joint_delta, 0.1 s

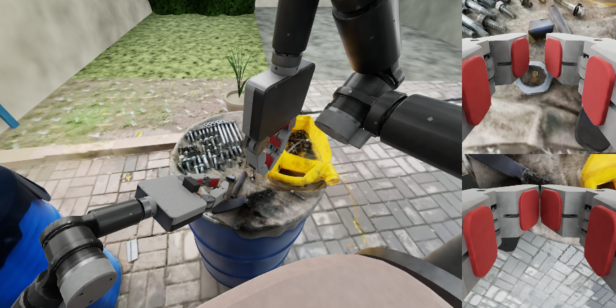R joints -8 97 -134 90 77 -136 -112, 344 -241 165, 3 1 -100, 31 -95 0, 10. L joints -106 -111 154 -96 -4 66 -4, 439 -155 24, 34 -76 -56, -92 -40 -2, 22. Torso joints 35. Base. Head -24 47. Camera 72 -33 572, 63 -27 -72, -41 -91 -1

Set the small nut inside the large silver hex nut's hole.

R500500500500500500500499 L490497500491496519494501 B500500500 E501500
